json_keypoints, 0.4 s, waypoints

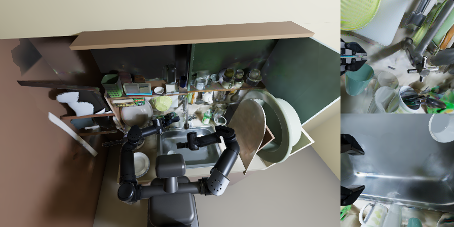R 436 -215 192, 54 -10 -83, 84 7 54, 62. L 700 -65 307, 83 -41 -37, -51 -33 -79, 4. Camera -126 0 1343, 63 -3 -78, -7 -100 -1
{"right": {"points": [370.9, -202.7, 291.8, 401.7, -217.4, 169.7, 470.3, -212.0, 213.7]}, "left": {"points": [599.8, -16.2, 351.8, 693.7, -68.8, 297.3, 706.1, -60.8, 316.5]}}

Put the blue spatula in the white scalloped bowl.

{"right": {"points": [371.0, -202.7, 291.9, 401.3, -217.4, 169.5, 470.7, -212.0, 213.9]}, "left": {"points": [448.0, 35.3, 352.1, 542.1, -18.7, 299.8, 552.5, -12.1, 315.5]}}
